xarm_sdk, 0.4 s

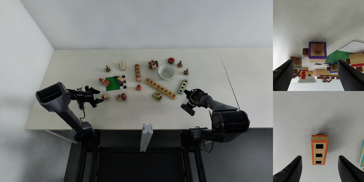R 241 -355 77, 34 -31 -89, 69 73 1, 51. L 266 279 55, 34 -62 -71, 88 48 0, 65. Camera -170 16 934, 48 1 -88, 2 -100 0
right.set_servo_cartesian([240.6, -354.9, 76.6, 179.3, 27.6, 136.4])
right.set_gripper_position(433)
left.set_servo_cartesian([265.6, 278.6, 55.2, 180.0, 44.8, 118.6])
left.set_gripper_position(551)

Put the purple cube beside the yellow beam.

right.set_servo_cartesian([240.6, -354.7, 76.5, 179.3, 27.6, 136.5])
right.set_gripper_position(437)
left.set_servo_cartesian([277.7, 252.0, 26.3, 180.3, 45.3, 118.4])
left.set_gripper_position(548)
